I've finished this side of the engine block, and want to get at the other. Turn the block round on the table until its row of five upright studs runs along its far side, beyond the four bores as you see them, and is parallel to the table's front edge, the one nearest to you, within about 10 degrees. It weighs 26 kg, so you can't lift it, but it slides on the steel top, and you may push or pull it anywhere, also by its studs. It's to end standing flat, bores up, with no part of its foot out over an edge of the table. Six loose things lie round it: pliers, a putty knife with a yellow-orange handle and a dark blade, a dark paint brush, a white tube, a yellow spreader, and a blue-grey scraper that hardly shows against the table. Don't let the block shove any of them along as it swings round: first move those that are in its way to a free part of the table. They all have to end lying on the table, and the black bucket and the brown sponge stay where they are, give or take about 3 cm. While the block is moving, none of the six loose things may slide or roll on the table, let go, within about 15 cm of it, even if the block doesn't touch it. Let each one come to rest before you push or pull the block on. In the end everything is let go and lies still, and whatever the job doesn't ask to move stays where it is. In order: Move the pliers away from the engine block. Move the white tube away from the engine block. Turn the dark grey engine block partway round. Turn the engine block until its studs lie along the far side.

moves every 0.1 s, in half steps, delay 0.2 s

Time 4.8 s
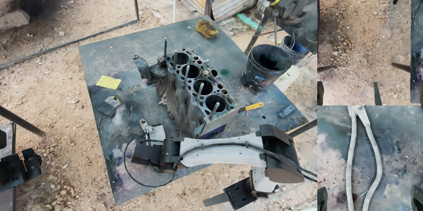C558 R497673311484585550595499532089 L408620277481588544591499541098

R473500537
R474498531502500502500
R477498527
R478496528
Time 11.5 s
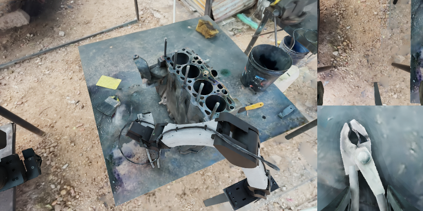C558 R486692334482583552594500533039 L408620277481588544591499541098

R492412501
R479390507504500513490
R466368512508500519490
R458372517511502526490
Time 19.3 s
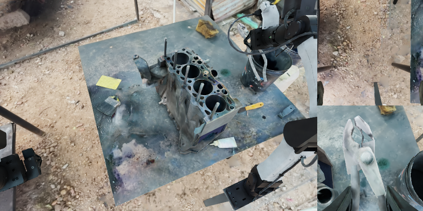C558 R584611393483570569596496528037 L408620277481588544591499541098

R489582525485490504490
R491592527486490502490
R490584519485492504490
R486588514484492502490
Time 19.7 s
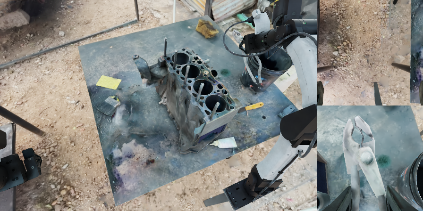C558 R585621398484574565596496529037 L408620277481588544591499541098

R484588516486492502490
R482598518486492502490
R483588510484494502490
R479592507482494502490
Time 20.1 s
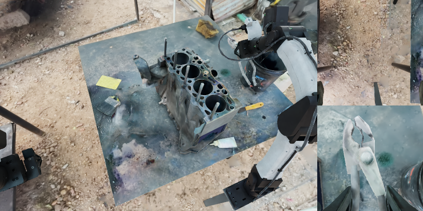C558 R585632403484577562596497529037 L408620277481588544591499541098

R474590513486492502490
R470600514486492502490
R473590507484492502490
R475592505482494502490
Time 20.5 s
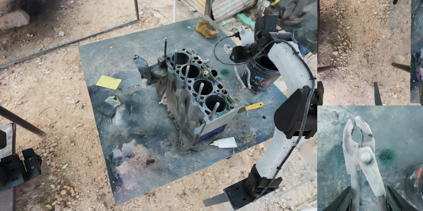C558 R584644406485580558596497529037 L408620277481588544591499541098

R475592509484494502490
R472596511484494502490
R473588505484494502490
R476580501486494502490
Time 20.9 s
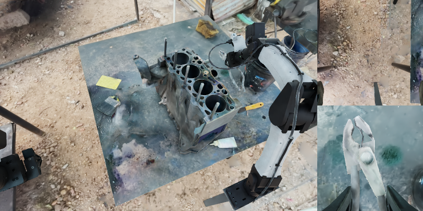C558 R583656410486584553595497530037 L408620277481588544591499541098

R478566501489496505490
R478562499489496505490
R476562495487496504490
R477558493487494504490
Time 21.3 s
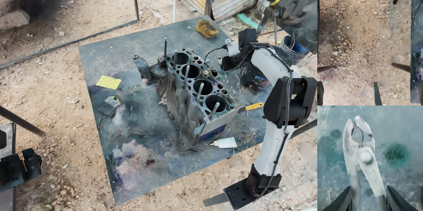C558 R582664412487585550595497530037 L408620277481588544591499541098

R477548493489494505490
R478538495491496505490
R478532497493496505490
R478530499493496505490
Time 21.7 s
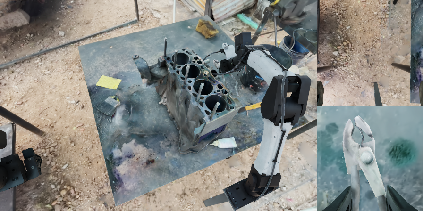C558 R581670413488588547595497530037 L408620277481588544591499541098

R478528499495494505490
R478522501495494505490
R480514500497494506490
R480508500499494506490
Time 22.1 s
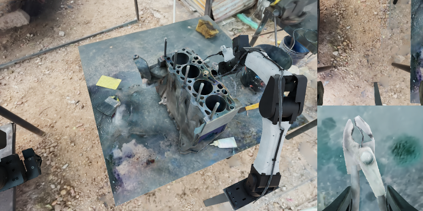C558 R581674413488589545595497530037 L408620277481588544591499541098

R478504497499494506490
R478504497499494506490
R478506495497494506490
R482506496497496506490
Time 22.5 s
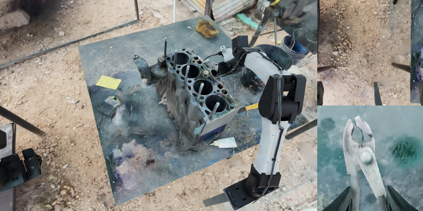C558 R581674413488589545595497530037 L408620277481588544591499541098

R488506497497496506490
R492506497
R494504497
R496502498
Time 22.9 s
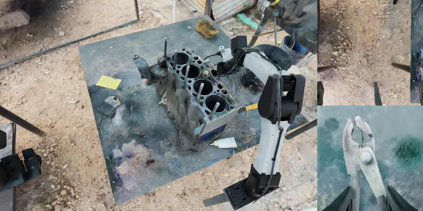C558 R579675413487589544595498531037 L408620277481588544591499541098

hold
hold
hold
hold
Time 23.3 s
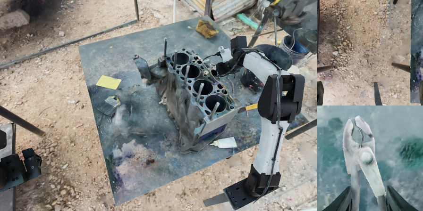C558 R579675413485589544595500532037 L408620277481588544591499541098

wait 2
R502516502
R502534502
R502550500
R503568490
R502574484492502499490
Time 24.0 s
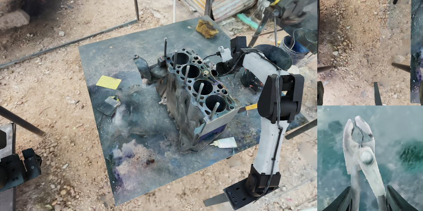C558 R578676415485587547595499532037 L408620277481588544591499541098

R504568484494502499490
R504554486
R503538488
R503534488
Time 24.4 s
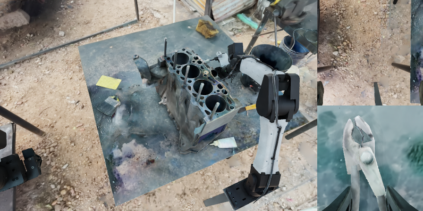C558 R578685414485588545595500532037 L408620277481588544591499541098

R503534488
R504538486
R504540486494502497490
R504540486494502499490
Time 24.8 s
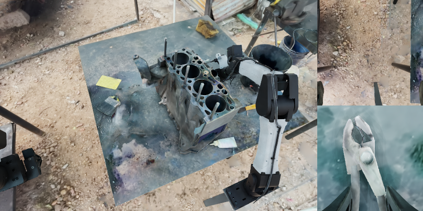C558 R578687414485587546595500532037 L408620277481588544591499541098

R503536488
R503530488
R504524486
R504520486496502498535
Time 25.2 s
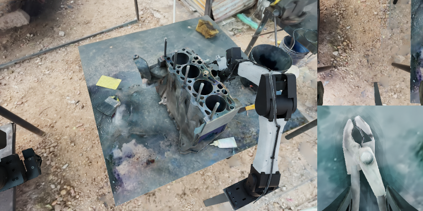C558 R578690414485588545595500532037 L408620277481588544591499541098

R503520488496502498535
R504520486496502498520
R504520486
R504520484494502499500
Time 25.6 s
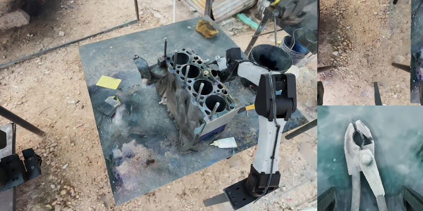C558 R578690415485588546595500532070 L408620277481588544591499541098

R503512488
R503506494
R503506494
R503506494
